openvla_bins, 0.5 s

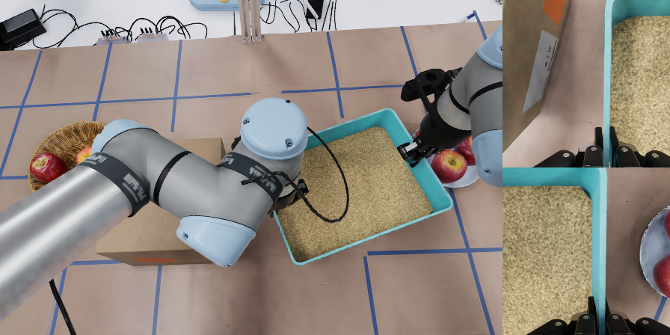R 339 -15 673, 5 42 91, 94 -32 10, 7. L 43 85 646, 5 42 91, 94 -32 10, 8. Camera 797, -6 -41 -91

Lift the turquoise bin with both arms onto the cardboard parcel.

117 122 112 128 128 128 0 117 121 112 128 128 128 0
